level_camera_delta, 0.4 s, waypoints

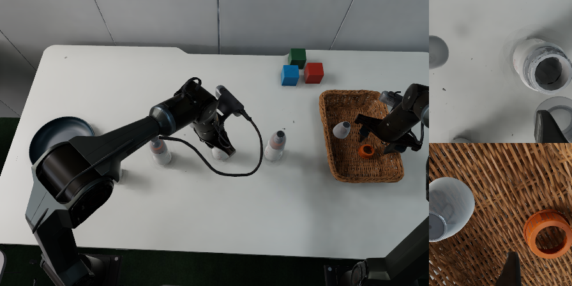R 431 778 347, 0 100 0, 85 0 -53, 63. L -18 713 336, 11 99 12, 64 2 -77, 21. Camera 858, -2 91 41, 100 2 0

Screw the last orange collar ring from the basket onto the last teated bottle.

R499540500500500499493 L521516521501499500495
